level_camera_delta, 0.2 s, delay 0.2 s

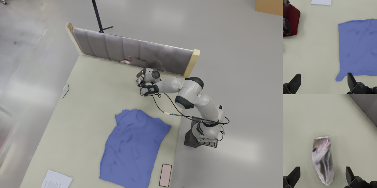R 13 1569 797, -28 92 28, 72 1 69, 89. L 21 1241 -213, -45 89 11, 26 2 96, 89. Camera 1626, 0 92 39, 100 0 0

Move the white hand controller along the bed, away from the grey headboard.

R490522512503499501501
